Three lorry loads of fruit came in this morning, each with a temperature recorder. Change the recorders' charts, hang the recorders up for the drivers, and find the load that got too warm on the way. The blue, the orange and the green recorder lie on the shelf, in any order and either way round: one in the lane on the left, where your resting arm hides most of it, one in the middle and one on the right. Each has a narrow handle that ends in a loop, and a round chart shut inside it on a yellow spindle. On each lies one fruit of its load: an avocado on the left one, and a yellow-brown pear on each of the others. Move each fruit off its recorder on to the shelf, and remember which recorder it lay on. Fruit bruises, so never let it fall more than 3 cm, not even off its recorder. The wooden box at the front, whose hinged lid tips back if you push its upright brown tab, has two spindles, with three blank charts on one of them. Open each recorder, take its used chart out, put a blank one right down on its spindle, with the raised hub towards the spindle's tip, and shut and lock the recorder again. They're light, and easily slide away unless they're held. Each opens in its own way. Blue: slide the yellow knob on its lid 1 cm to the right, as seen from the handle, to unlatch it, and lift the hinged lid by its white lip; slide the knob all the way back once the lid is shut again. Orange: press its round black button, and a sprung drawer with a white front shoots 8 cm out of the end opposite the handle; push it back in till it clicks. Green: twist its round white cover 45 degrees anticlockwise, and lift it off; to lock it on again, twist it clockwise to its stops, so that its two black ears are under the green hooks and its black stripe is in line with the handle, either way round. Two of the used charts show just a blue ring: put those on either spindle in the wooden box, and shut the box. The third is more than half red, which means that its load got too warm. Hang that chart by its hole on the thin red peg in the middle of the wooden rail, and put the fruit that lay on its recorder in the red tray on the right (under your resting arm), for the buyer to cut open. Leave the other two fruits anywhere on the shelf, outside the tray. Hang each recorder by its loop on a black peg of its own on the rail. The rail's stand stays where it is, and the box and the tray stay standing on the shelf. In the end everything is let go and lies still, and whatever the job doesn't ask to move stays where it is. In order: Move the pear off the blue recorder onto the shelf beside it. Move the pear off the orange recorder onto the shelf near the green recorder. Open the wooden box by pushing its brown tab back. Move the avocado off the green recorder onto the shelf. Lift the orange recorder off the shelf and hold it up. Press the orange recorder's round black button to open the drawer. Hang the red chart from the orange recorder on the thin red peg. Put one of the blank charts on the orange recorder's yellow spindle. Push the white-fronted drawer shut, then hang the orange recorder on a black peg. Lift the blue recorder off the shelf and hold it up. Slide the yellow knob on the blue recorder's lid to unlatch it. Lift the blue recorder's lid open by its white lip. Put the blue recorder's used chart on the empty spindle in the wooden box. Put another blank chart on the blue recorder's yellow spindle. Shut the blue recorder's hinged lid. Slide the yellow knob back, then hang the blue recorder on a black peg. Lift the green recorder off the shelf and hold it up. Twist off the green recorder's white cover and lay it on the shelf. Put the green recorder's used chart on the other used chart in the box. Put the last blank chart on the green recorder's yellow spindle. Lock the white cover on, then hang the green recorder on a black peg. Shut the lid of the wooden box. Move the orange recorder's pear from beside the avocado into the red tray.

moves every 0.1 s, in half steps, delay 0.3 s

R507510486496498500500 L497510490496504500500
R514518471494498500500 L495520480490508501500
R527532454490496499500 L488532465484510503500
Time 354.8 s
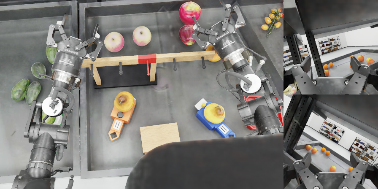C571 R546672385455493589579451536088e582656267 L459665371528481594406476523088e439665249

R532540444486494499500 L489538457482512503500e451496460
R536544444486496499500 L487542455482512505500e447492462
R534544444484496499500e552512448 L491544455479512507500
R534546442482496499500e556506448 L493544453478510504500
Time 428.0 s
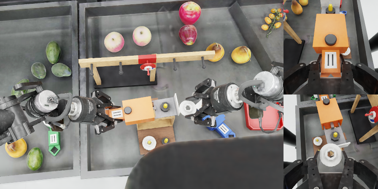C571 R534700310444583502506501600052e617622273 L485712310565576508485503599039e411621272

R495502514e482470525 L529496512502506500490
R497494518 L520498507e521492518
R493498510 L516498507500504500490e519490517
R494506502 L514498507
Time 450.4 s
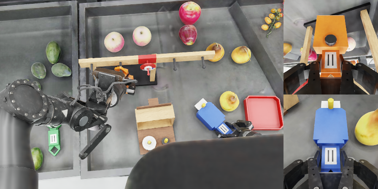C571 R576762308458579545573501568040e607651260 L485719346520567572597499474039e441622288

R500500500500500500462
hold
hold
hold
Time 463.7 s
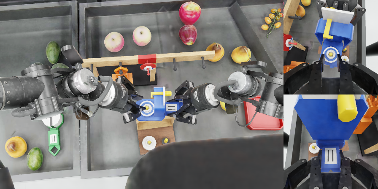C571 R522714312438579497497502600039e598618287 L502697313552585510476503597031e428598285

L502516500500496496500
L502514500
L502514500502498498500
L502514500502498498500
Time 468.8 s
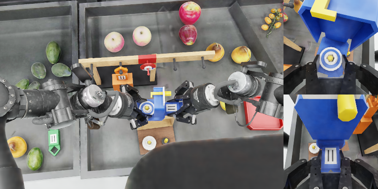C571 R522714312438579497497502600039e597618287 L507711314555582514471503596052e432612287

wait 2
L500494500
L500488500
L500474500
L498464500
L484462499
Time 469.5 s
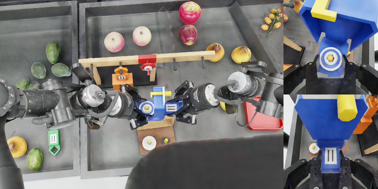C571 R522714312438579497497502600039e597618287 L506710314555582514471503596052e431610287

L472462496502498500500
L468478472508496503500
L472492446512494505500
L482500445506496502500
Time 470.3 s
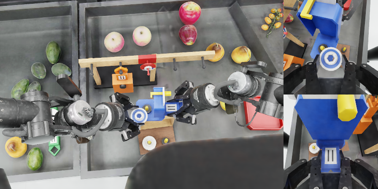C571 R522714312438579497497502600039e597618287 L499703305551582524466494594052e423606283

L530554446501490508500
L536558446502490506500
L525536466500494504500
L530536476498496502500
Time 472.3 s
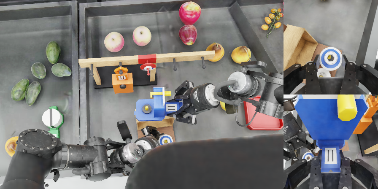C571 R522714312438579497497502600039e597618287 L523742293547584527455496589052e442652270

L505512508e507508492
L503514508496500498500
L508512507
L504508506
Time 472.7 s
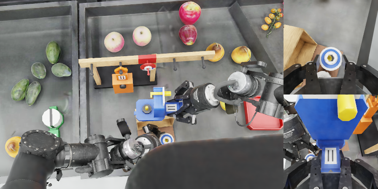C571 R522714312438579497497502600039e597618287 L524745295549584524457499590052e443653270

hold
hold
hold
hold
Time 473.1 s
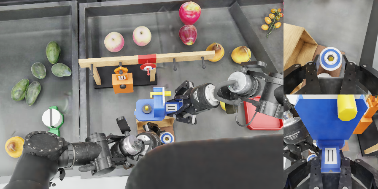C571 R522714312438579497497502600039e597618287 L525746296550584523457501590052e445654269

L500502500
L500506500
L500506500
L500506500498500498500
L500508500
L498510502
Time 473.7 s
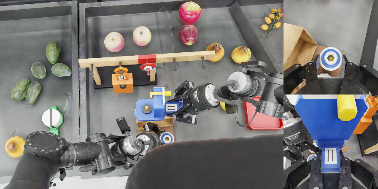C571 R522714312438579497497502600039e597618287 L525747296550584523457501590052e445654269

L500514500
L500518500
L500522498
L500524500
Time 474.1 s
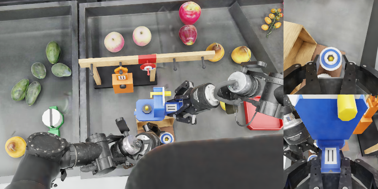C571 R522714312438579497497502600039e597618287 L525749296551583523457502590052e446655268

L500516500e509514485
L500514500e507514484
L500516500
L500516500
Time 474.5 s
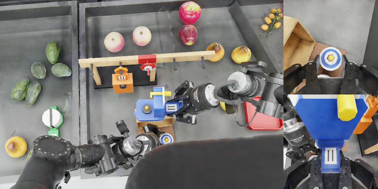C571 R522714312438579497497502600039e597618287 L525753296551583522458501591052e449656267

L502514500
L500508500
L500508500
L500510500
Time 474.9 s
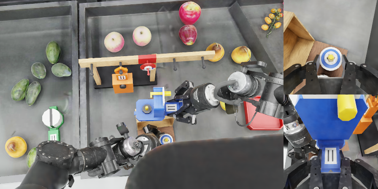C571 R522714312438579497497502600039e597618287 L525756296551583522457502590052e450658264

L500508500
L500504500
hold
hold
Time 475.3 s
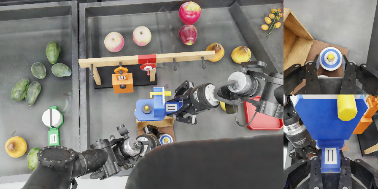C571 R522714312438579497497502600039e597618287 L525758296551583523457502590052e451660262

hold
hold
hold
hold
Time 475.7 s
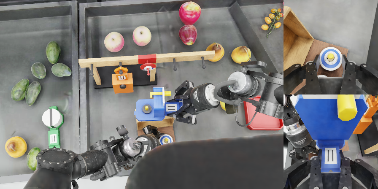C571 R522714312438579497497502600039e597618287 L525758296551583522457502590052e451660261

hold
hold
L500500500500500500515
L500500500500500500515
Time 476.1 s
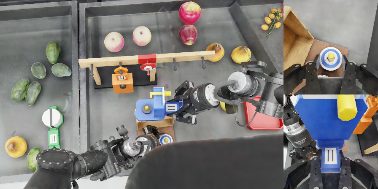C571 R522714312438579497497502600039e597618287 L525758296551583523457502590052e451661261

L500500500500500500511
hold
hold
hold
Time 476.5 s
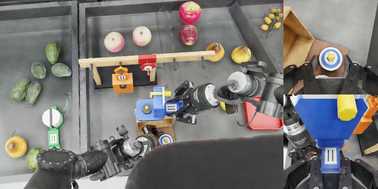C571 R522714312438579497497502600039e597618287 L525758296551583523457502590065e451661261

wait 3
L500490500
L500480500
L494460502
L488444503
L462452501500500502500
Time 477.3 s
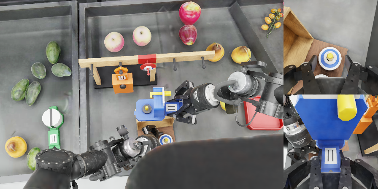C571 R522714312438579497497502600039e597618287 L525756295551583522457502590066e448660261

L440466498500500504500
L450484498
L454494499498500506500
L452498497495500508500
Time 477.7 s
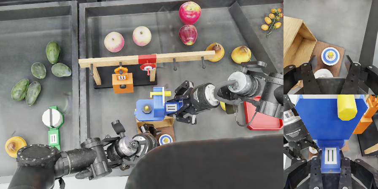C571 R522714312438579497497502600039e597618287 L519747294549584522457502590066e439657263

L458498499497500508500
L480500499
L496504500
L498516502
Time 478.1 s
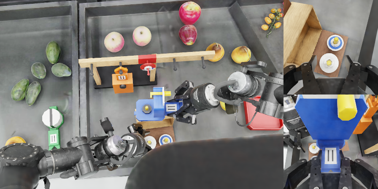C571 R522714312438579497497502600039e597618287 L510747294545587520457502590066e433655263

L500524500
L500520498
L502516496
L500516498
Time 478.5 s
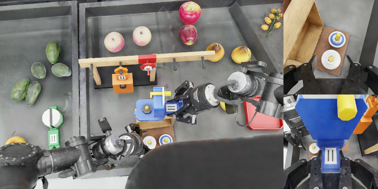C571 R522714312438579497497502600039e597618287 L509749294545587520457502590066e433655263

L500516498
L500516498
L500512498
L500512498
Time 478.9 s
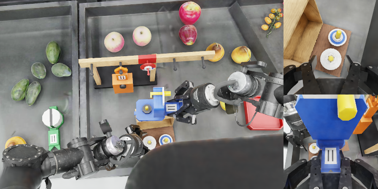C571 R522714312438579497497502600039e597618287 L509753294545587520457502590066e435656263

L502514498
L502508498
hold
hold
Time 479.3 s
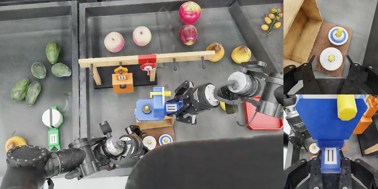C571 R522714312438579497497502600039e597618287 L509755294545587520457502590066e436657262

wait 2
L500500498500500500495
L500500500500500500495
L500500500500500500490
L500500500500500500490
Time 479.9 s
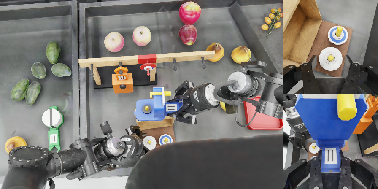C571 R522714312438579497497502600039e597618287 L509756294545587520457502590065e437657262

L500500500500500500490
L500500500500500500490
L500500500500500500490
L500500500500500500490
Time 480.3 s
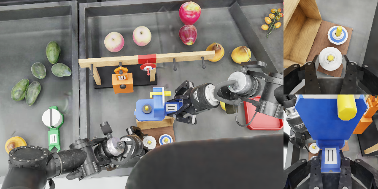C571 R522714312438579497497502600039e597618287 L509756294545587520457502590053e437657262

L500500500500500500495
L500500500500500500495
L500500500500500500495
L500500500500500500505
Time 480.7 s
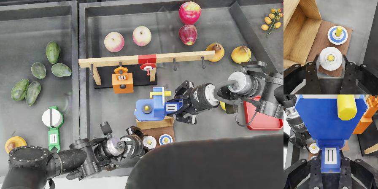C571 R522714312438579497497502600039e597618287 L509756294545587520457502590052e437657262

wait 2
L500494500
L500486500
L500472502
L500462502
L496450498502502496500
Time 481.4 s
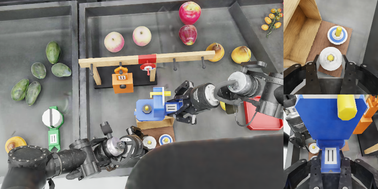C571 R522714312438579497497502600039e597618287 L509754294545587520457502590052e435656262

L491442491502504494500
L475424488505508488500
L467408488505514484500
L458402495503512486500
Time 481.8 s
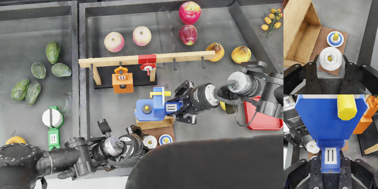C571 R522714312438579497497502600039e597618287 L509745292547586519459502591052e428652263

L458398503503508488500
L467394518501506492500
L472394526498506498500
L486402551500504504500
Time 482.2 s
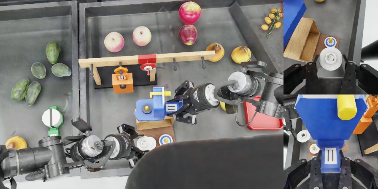C571 R522714312438579497497502600039e597618287 L503725289558580516467505594052e415642263

L497412568499504508500e501448536
L511434577504502506500
L513460573506500506500
L514476557504500506500
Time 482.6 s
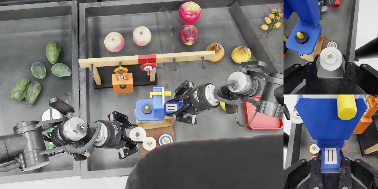C571 R522714312438579497497502600039e597618287 L499706296557582510470509595052e409630266

L513478545e525466536
L514490535502500502500e526466534
L509500537504500504500
L512502529
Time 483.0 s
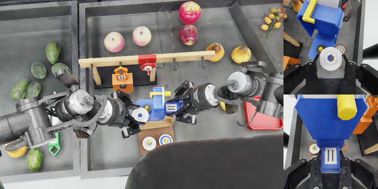C571 R522714312438579497497502600039e597618287 L502700307554583512470506595052e414625273

L511502519502500502500
L509502515e519480519
L505502512e517476519
L505504514
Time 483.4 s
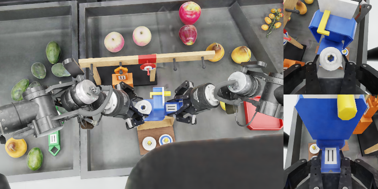C571 R522714312438579497497502600039e597618287 L504701313553584513470504595052e418622278

L507508509
L508512503
L504510502e511490509
L502504502e509486509
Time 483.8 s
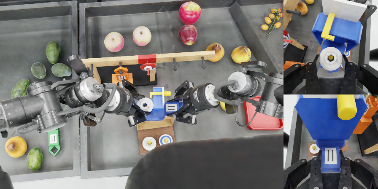C571 R522714312438579497497502600039e597618287 L505702314552584513470504595052e420620280

L500498506
L502498504
hold
hold
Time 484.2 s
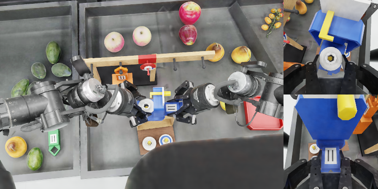C571 R522714312438579497497502600039e597618287 L506703314552584513470504595052e422619281

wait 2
L500504500
L500506500
L500508500
L500510498498502502500
L500512496e510492507
L500512498e510492507
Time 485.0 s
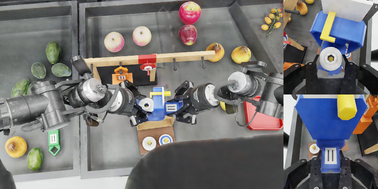C571 R522714312438579497497502600039e597618287 L506704315552584514470503595052e422619282

L500514502
L500516502
L500514498
L500512496
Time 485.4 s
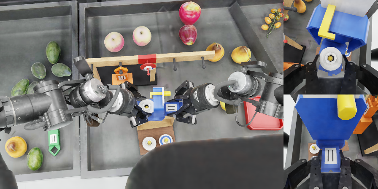C571 R522714312438579497497502600039e597618287 L506706315552585513470504595052e424619282

L500514496
L500514496
L500512496
L500512498
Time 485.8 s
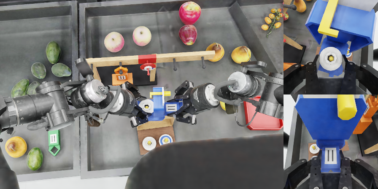C571 R522714312438579497497502600039e597618287 L506708315552585513470504595052e425620283

L500508498
L498504498
hold
hold
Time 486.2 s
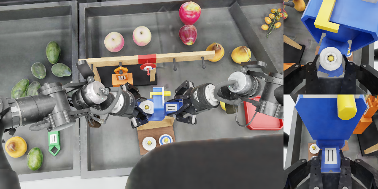C571 R522714312438579497497502600039e597618287 L506710315552585513470504595052e425621283

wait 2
L498502498500500500515
L500500500500500500515
L500500500500500500511
hold
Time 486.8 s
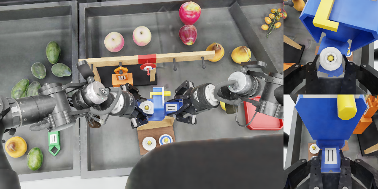C571 R522714312438579497497502600039e597618287 L506710315552585513470504595055e425621283

hold
hold
hold
hold
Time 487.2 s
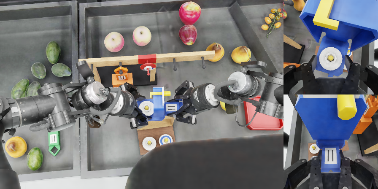C571 R522714312438579497497502600039e597618287 L506710315552585513470504595066e425620282

L500500498
L494488498
L486478495
L480452499502504500500
L476432498502508498500
L489406507502516498500
L501394514504524498500
L526388522506522496500
